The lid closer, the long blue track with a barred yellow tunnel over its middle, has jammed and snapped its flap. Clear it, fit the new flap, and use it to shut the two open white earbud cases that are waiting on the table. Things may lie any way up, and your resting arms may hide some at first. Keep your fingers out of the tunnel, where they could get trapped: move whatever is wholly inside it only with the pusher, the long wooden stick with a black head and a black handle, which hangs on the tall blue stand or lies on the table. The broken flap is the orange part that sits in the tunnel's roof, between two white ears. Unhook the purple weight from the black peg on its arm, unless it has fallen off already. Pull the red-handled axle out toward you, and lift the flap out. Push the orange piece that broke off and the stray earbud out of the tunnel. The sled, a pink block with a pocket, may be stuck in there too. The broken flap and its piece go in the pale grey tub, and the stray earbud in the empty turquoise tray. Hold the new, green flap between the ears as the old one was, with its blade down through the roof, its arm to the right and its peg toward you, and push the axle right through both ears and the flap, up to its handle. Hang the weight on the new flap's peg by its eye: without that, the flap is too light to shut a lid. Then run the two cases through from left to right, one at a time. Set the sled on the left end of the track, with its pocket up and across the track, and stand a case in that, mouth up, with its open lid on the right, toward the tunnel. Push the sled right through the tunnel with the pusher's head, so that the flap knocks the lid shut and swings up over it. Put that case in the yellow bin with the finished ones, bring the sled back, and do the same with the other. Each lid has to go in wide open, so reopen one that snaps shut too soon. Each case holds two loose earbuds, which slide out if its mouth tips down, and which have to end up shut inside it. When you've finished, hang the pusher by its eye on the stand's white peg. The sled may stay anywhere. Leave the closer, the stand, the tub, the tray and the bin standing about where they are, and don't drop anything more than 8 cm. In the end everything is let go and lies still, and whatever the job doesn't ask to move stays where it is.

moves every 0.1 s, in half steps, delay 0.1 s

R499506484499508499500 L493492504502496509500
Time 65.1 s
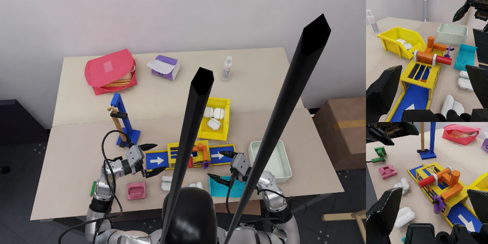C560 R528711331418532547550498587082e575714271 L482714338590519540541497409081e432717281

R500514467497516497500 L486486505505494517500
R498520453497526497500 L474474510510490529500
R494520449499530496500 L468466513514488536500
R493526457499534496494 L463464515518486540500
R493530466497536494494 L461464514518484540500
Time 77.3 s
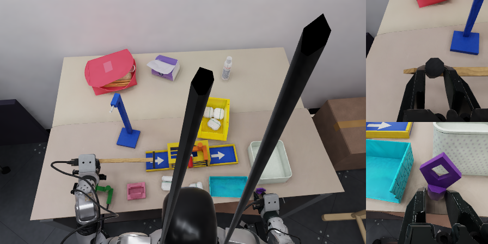C560 R572751315490549587599500512021e578700248 L421725342486552584599511510019e431719271

L519558518469498487490
L515536511482500492490
L512530508487502495490
L512526508489502497490
L514522512490502495490
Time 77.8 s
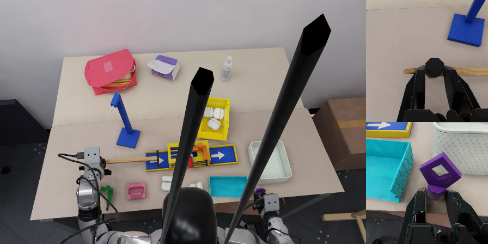C560 R572751315490549586599500512021e578700248 L423734346488566574599505511019e431717278

L511520509492502497490e495490507
L511522506492502497490e493490501
L514516509494504497490
L512516510494502497490
L508508509
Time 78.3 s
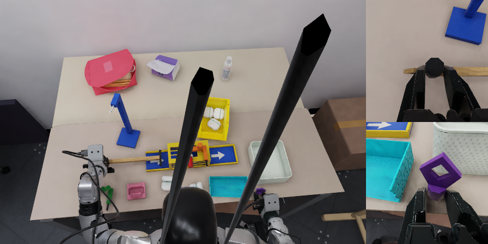C560 R572751315490549586599500512021e578699248 L425738348490570570599503511019e431717280

L506506503
L506504500
L504502502
L506502500
L506502500
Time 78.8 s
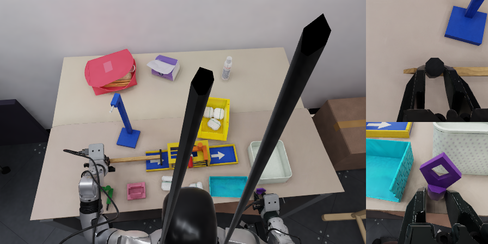C560 R572751315490549586599500512021e578699248 L426738348490571570599503511019e431716281

Le493492498
Le493492498
hold
hold
hold
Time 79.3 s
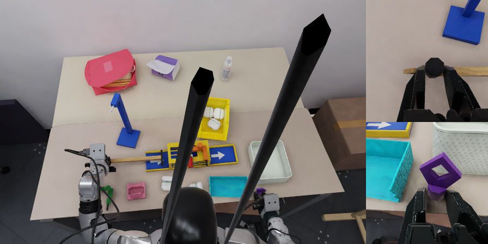C560 R572751315490549586599500512021e578699248 L426739349491571570599503510019e431716280

hold
R499500501500500500517 L497502497499500501490
R500500500500500500517 L500506497498502504490
R499500501500500500513 L502512496497502506490
L504514499498500507490
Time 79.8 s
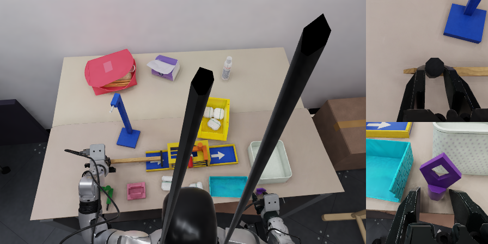C560 R572751315490549586599500512036e578699248 L426740348490572569599504510019e431716280

R501482483 L513512502
R503464468 L522512504e502506496
R502442455 L535506503e507508502
R500428459507502502500 L548504502
R499444479508502500500 L541506500
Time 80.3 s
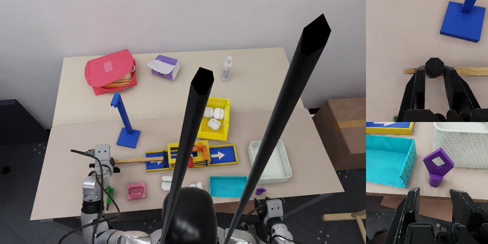C560 R572746308490552585599499513037e578692245 L430741349488571570599507511020e432717280

R478460488514510498500 L548504499
R458474484517520492500 L554500502
R431484487517520489500 L566502501e537522523
R418492502518518487500 L561500501e529514517
R420498511515512486500 L552500501
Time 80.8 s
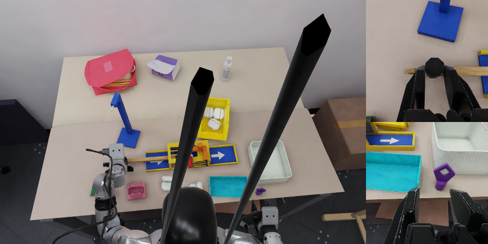C560 R566739305503542591600493500037e574690239 L441741350488571569599506511020e440723285

R428502523510508488500 L557504502
R433504537507502490500 L554504502
R434504550506500492500 L557502502e518506511
R455508528 L541502500e497496503
R460506534496496496505 L541502500
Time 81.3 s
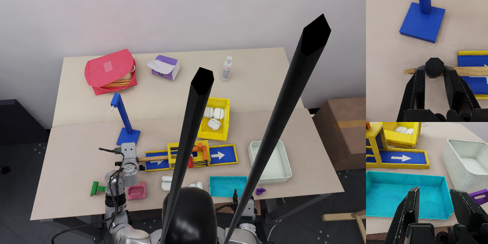C560 R552738314511530595599485493037e571706241 L451741351487571569599507512020e445725288

R461502547496494496505 L548504502
R455496566497492497500 L557504502
R467504541494494500500 L544502500e501496507
R473506541484492501500 L544502500e497494508
R474500554480490502500 L551500502
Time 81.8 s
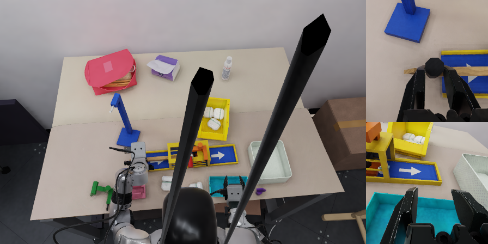C560 R545736326509530595598480497041e571716252 L459741351487571569599507512020e447725289

R473494568479488503500 L561502504
R485498560467486506500 L571502503
R495498556460486507500 L575502504
R500498538460488507500 L579500506
R502500520467492509500 L573498506
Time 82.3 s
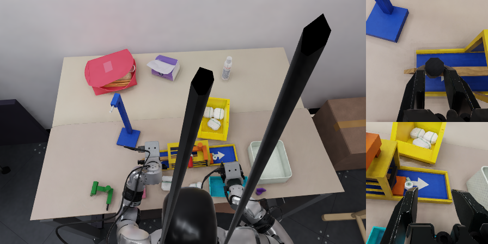C560 R543733341500546589598484509041e572718270 L472742352489572569599506510020e452725292

R505502509473494506500 L549498503
R504496513479494506500 L525498501
R504494513480494505500 L486498499
R504494507481496506500 L459498497
R505492506481496506500 L435496495
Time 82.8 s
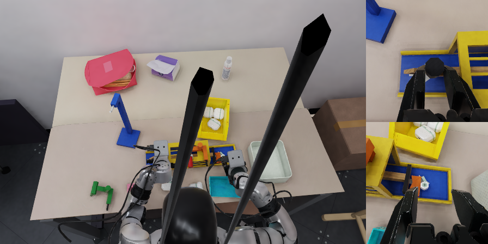C560 R544733344494562578598490516041e574714279 L477742353488571569599506511020e455725294

R504490507481496506500 L428496493
R504490507484496506500 L427496491
R504492504486496505500 L427498491
R503494503490498504500 L425498493e442480472
R501490504493498504500 L424496494e443476471
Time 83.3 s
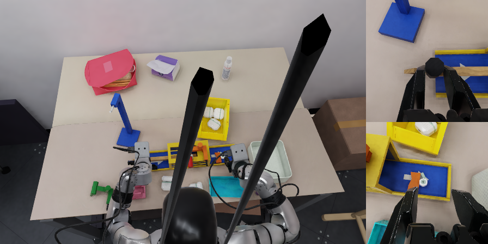C560 R546731345490571569598495519041e575709283 L460742351488571569599506511020e444723289

R500492503493498504500 L424496494
R501492504493498504500 L425498496
R498492504494498503500e494502514 L420498495
R498494504494498503500e492504512 L417496495
R498492504 L415496497
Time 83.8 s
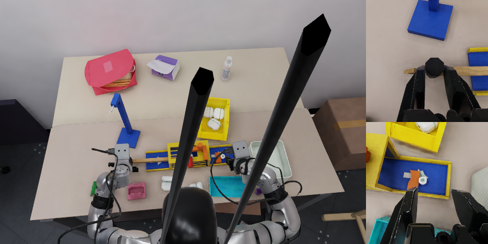C560 R547731345489576565598498520041e575708285 L444742349490572569599506509020e433717282

R500490506 L415496497
R496490504 L415490497501498499490
R496490504 L415480497503498497490
R496490504 L424470497503498494490
R496492504 L431462499505498493490
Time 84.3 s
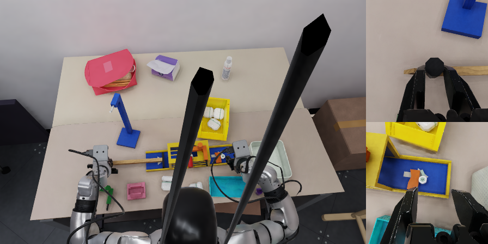C560 R547731346488576564598498520041e575708286 L426741347490573568599505509020e425709276

R497494503 L437466490505496493490
Re493512504 L439472481504492496490
Re493512504 L435486470504488496490
L429492467506488497490
R504500502 L433494472506488497490
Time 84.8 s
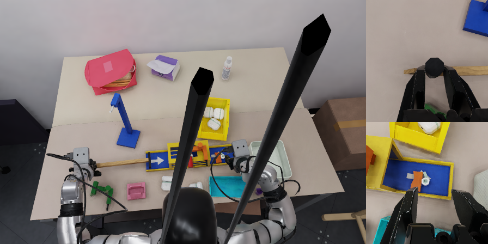C560 R546730346487576564598499521041e574709286 L412738341490574567599501514020e422702271

R501500501 L443500479507490499490
L454506485507492499490
L460512486506492500490
L469508490504494499490
L479512492
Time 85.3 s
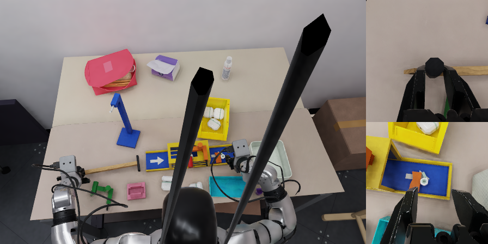C560 R546730346487576564598499521041e574709286 L403740337488572568598499518020e421701267

L485514495
L490518495
L492518497
L492516497
L492514497
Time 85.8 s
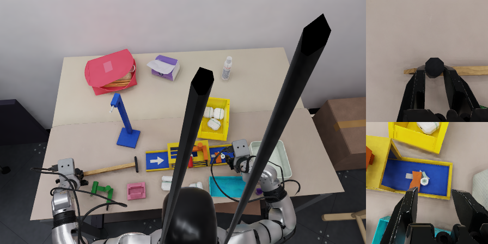C560 R546730346487576564598499521041e574709287 L401744337488572569598498519020e422702266

L494510500
L496510498
L496506498
L496504498
L497504497
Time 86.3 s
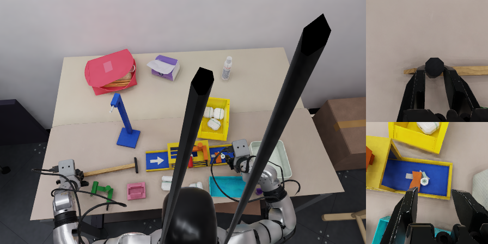C560 R546730346487576564598499521041e574709287 L401746337487571569598499519020e422704266

L497504497
L497504497
L497504497
L497504497
L497502497
L499502496
L499502496
L499502496
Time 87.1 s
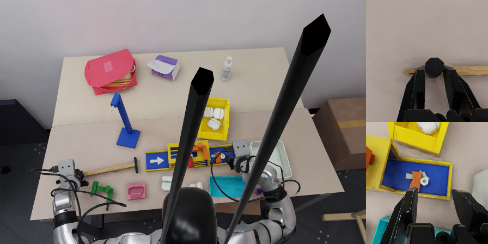C560 R546730346487576564598499521041e574709287 L401746337487571569598499519020e422704266

hold
hold
R499504501497490497500 L501502499499498501519
R497508503493482495500 L500500500499500501519
R500516506489472488500 L501496504501500501514
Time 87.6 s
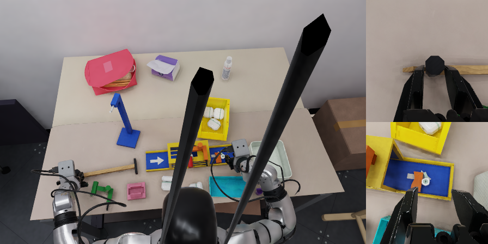C560 R545730346485576563597500524041e574709287 L401747336487573568598499521029e422704266

R503524503484466485500 L500488508
R503528503482462481495 L503470489
R504530502481460482495 L508452468
R503532500481460482494e503450521 L517432465509510510500
R504532502481460482500 L525418477518518516500
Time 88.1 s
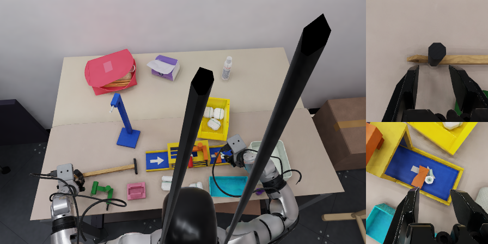C560 R544732348476583550587495550037e574702293 L401744331485574566598501520037e422702262

R501532501481460482495 L536410489521528514509
R503534500481460482500 L545406496521536508509
R510526499488476487500 L533434500514526503506
R513522499491482490500 L535446506509528495505
R507514499492484491500 L541456506505532485505
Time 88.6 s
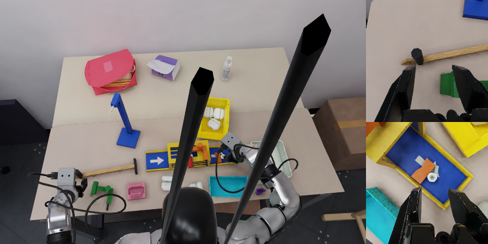C560 R543736350473590533570495571032e572695298 L409730327497566575600504501046e422696252

R504510504492482491500 L548464505499538479506
R503512503492480491500 L547474503500538476500
R504512504493482493494 L549482506498538474506
R506512503495482491494 L551492505498538474500
R503510503493482493500 L558498507497538476505
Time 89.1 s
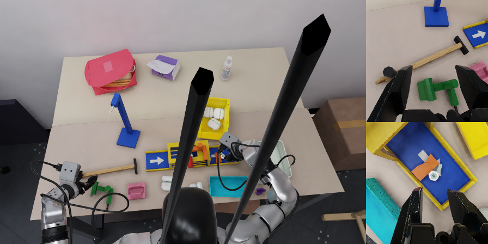C560 R543738351473593524560497580028e570693301 L421723328529564571595489471055e421691255

R503510503493482493500 L562504505497538476500
R504508504495484494500 L569510504497540479505
R504508504496486493500 L575514504498540480500
R504506504497488494500 L578518502498540489506
R503504503497492494500 L579524500497538494505
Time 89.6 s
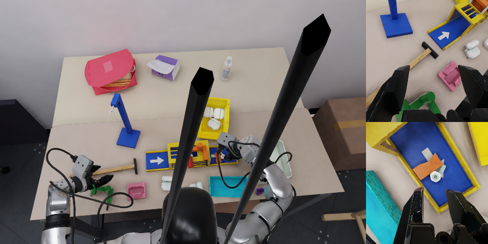C560 R543740351474595516549498587026e568693303 L436723329558558556579476443062e420689262

R503502503499494496500 L562522497497528497500
R503500503499494496500 L565524494496526501500
R503502503499494496500 L568526494497528506500
R503502503 L567524496497528508500
R503500503500496497500 L567532490495526515506
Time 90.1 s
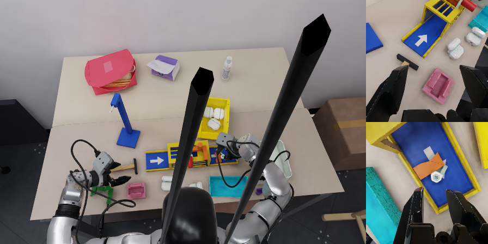C560 R542741351475596513545499589026e566693304 L452725330570558541563477426065e420690268

R503500503 L570536487494524520506
R501500504500496497500 L563532488495520518500
R501500504 L561534487493520522500
L566534486493520528500
L557530488495518524500
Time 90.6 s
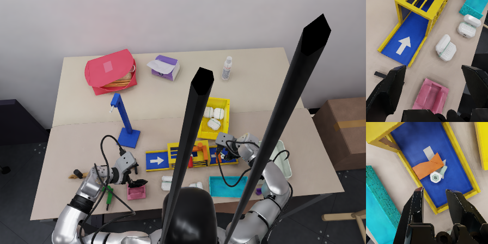C560 R543741352476596513543499590026e566693305 L466730328568567528551484415071e421693276

L553536484492516529500
L557536485493516534500
L547526486493514528500
L542532483492512532500
L547532486493512537500
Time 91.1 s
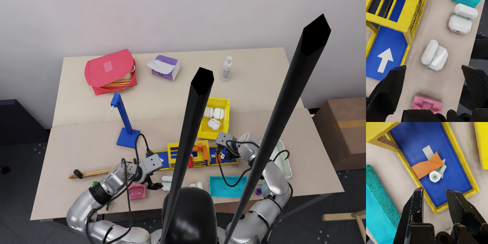C560 R543741352476596513543499590026e566693305 L479735326557580517541491409071e428697289

L566530483493518542500
L555534480490516548500
L549532479489514551500
L546532476487512550500
L549534471482512549500
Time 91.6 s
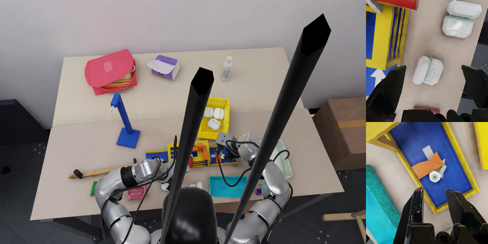C560 R543741352476596513543499590026e566693305 L493739324532594511529502404071e445696307

L546532474485510549500
L545528478488510549500
L539524483490508545500
L521518494493502534500
L516514499497500530500
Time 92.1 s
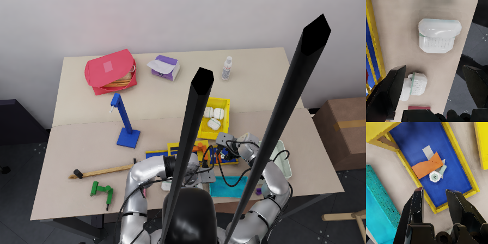C560 R543741352476596513543499590026e566693305 L504745318501600499518499402071e471687314

L514508503500502527500
L518506499500504524500
L512506508501502521500
L507504507504500516500e548474478
L505502512505500514500e546474476
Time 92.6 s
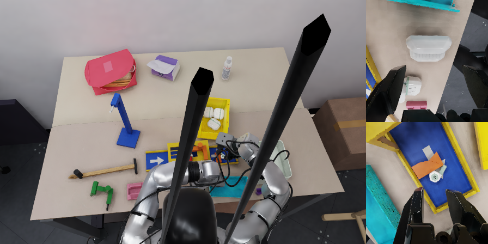C560 R543741352476596513543499590026e566693305 L508746316484599496515499401071e485684311

L505504506502500514500
L510506502499502514500
L509504510504502516500
L504500516505500512500
L499498517508498506500
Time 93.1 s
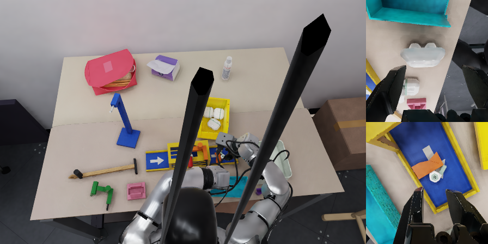C560 R543741352476596513543499590026e566693305 L511748314476597494512496401071e494682306

L495494518508496503500
L497494514507498502500e507490493
L497496511506498503500e507490493
L498498510
L497500508
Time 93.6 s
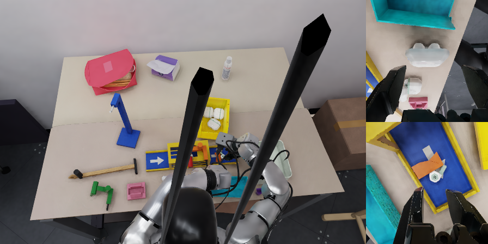C560 R543741352476596513543499590026e566693305 L511747315474597495513498401071e496681304

L497498508
L497498506
L500498503
hold
hold
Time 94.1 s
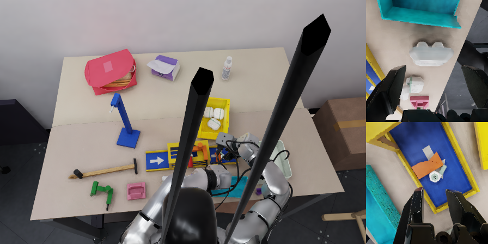C560 R543741352476596513543499590026e566693305 L511747316473596497513501401071e496681304

hold
hold
R496518501500496500495 L494518503500504500500
R493538504500494500495 L487536507501506501500
R493544504 L484544504501506501500
R497540506 L487536504
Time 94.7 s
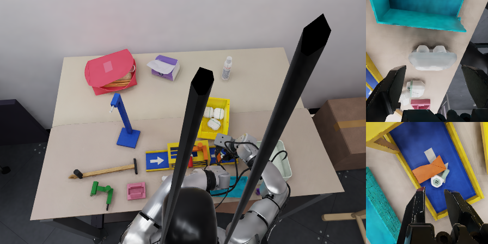C560 R541745352475596512541499591022e565694306 L510751317473596497512501401071e496683304

R501524504 L493522501
R501514501 L494512503
R504510499 L497506500500500500492
R501506499 L499504499500500500492
R501504499 L499502499500500500495e503494497
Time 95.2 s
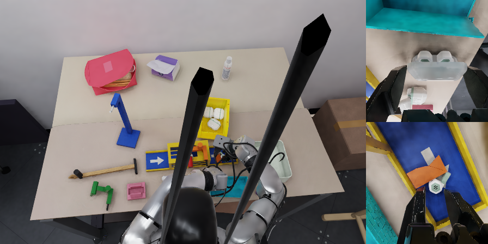C560 R541748353476596512541499591022e563697306 L508755317473596499510502401067e495686305

R501504499
R503504497
R503504497
R500502497499500501485 L499500499500500500478
R501500501500502500485 L499500499500500500478
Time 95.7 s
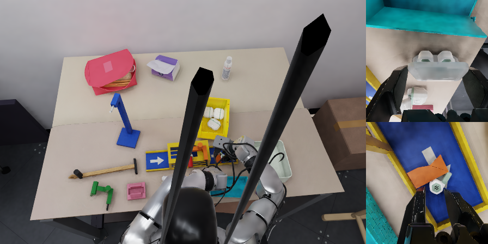C560 R541749353476596512541499591020e563697306 L508755317473596500510502401059e496686305

R500500500500502500489 L500500500500500500488
R500498500500500500490 L501500499499500499490
R500500500500500500490 L500500500500500500490
L500500500500500500490
hold
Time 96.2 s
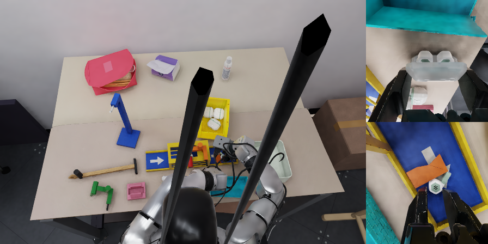C560 R541749353476596512541499591018e563697306 L508755317473596500510503401053e495685305

hold
L500476500
L499452501
L485450495500500489490
L469464487502500479490
R500474497 L456472478504502466490
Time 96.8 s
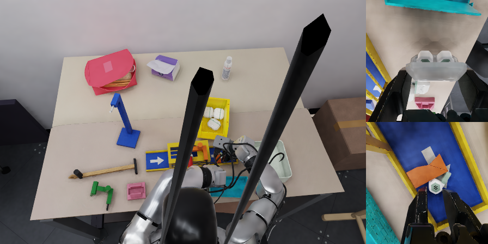C560 R541749353476596512541499591018e564696306 L506748319476597502511505401053e490680307

R502450496 L455474468504508461490
R501436475501496499490 L456472473507508455490
R500440453504492499490 L461472476509508456490
R498458456503492500490 L481478482508508468490
R494468449504488502490 L489480488507508472490
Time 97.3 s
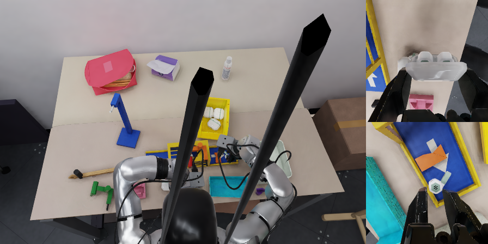C560 R544739349479597514540496592018e569691302 L493744316502600506515505401053e460675312

R497474438506488500490 L490478498510506472490
R503468424509486498490 L480474505510500469490
R492478447506488500490 L493480501509504478490
R491492454506488500490 L491476508511502474490
R496506455506490500490 L485468514514498465490
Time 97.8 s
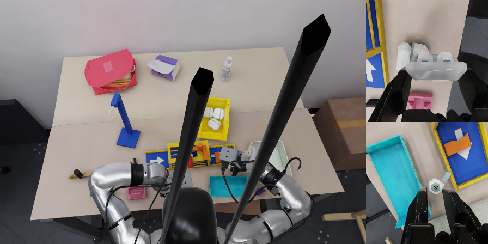C560 R545734336480597515533492594018e576686293 L488740315520598510517506402053e444675306

R502508443507490499490 L478462529517490460490
R497508446507488499490 L489460532520490460490
R495510456506490500490 L498462540523486463490
R493514466504490502490 L502464547524480467490
R494518473504492502490 L509468546525476471490
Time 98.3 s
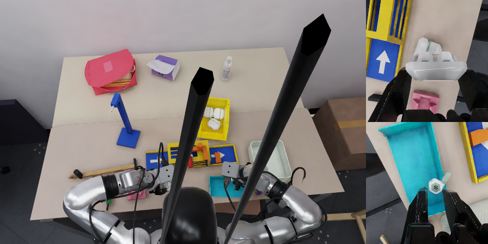C560 R547737325482597518527488595018e579682285 L483735321542588524533510406053e430676293

R495520474504494502490 L509472548525472474490
R498524477 L510478543525468477490
R498524480499496501490 L510482540526466478490
R496524487 L506486533526466481490e492526494
R496526493 L502488528526466481490e490530493
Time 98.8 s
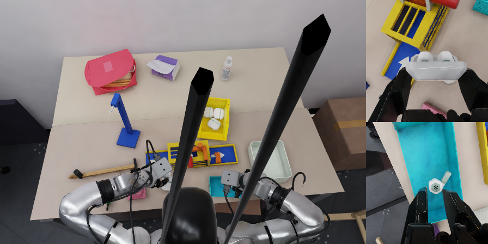C560 R546741321481596519524486596017e580682282 L484733331545575548556518419053e427679290

R497526497 L498488524526464481490
R499526499 L496484522529464481490
R501522499 L490492512529464481490
R500520497 L484496506526466481490
R500514497 L480500499526466481490
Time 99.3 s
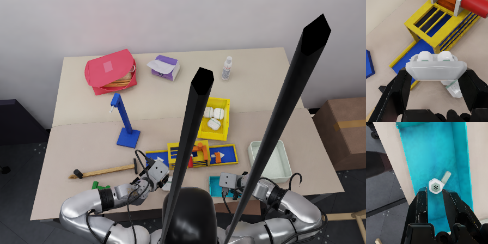C560 R545745320480596518523487596017e580685283 L481735334536562570578521442053e425686288

R500508497 L478498496526466481490
R500506497 L474500489528466480490
R502504496 L471500486528466480490
R502504496 L465502480528466480490
R502504496 L461502479526466478490
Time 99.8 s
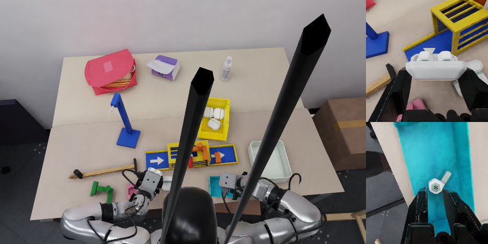C560 R545746320480596518523487596017e580685284 L474739332519547586593518469053e424694283

R500504497 L454504474526466478490
L456504473526468478490
L471498480519480485490
L477496483516484485490
L475500482513484488490
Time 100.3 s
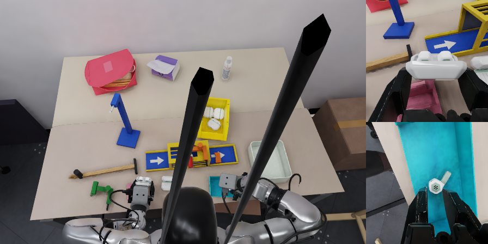C560 R545747320480596518523487596017e580685284 L464741328503532595599509494053e423702277

L474506478510482488490
L481502482509486489490
L488498487507492490490
L492498488506494492490e500512476
L493500490506494492490e501512475
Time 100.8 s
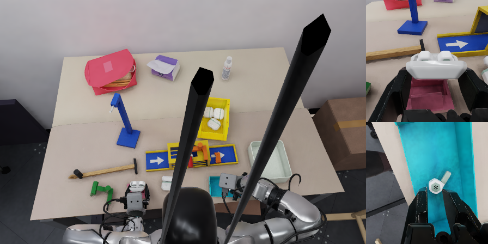C560 R545747320480596518523487596017e580685284 L458743324494527596600504505053e423705274

L493496493507494493490
L493492495510494493490
L492496491507494493490
L495498491505494493490
L497496494503496494490
